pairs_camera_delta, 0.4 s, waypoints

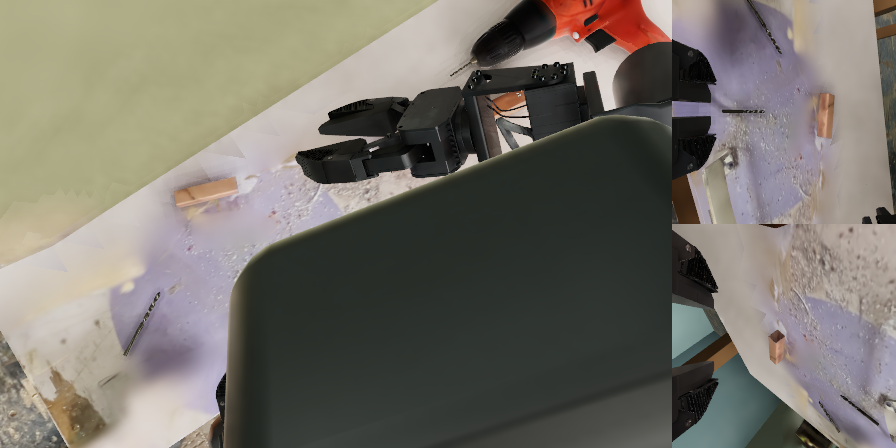R -21 -85 750, -86 2 50, -39 60 -70, 49. L -86 160 771, -24 -55 80, 94 -33 6, 12. Camera 824, 0 -17 -99

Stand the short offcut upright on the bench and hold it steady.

R: position x=-81 y=+31 z=+26 rotation rx=+28.3 ry=-1.9 rz=-27.0 grip=-1 | L: position x=+0 y=+0 z=+0 grip=-1
